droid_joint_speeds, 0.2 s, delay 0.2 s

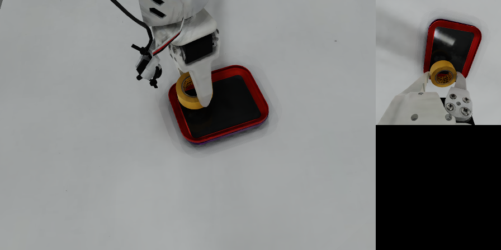R joints 6 15 -2 71 31, 238 -25 47, 9 -2 -100, 92 38 7, 42. Camera 465 -27 367, -47 -2 -88, 10 99 -8

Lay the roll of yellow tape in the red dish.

[-0.12, 0.05, -0.06, -0.02, 0.00, 1.00]
